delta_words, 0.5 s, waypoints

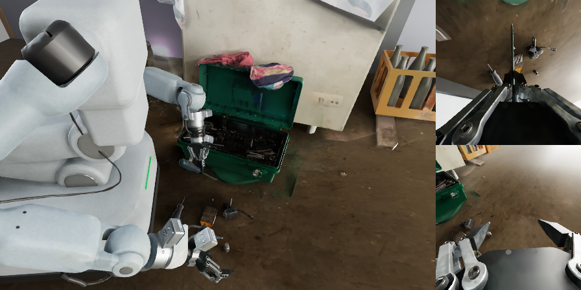R 30 730 373, 76 60 26, 33 -1 -94, 101. L -66 807 757, 9 90 -43, 84 -30 -45, 6. Camera 953, 0 66 75, 100 0 0

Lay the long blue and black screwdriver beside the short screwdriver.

L left 18 down 40 near 14 tipaway 6 ccw 12 tipleft 11 close 6
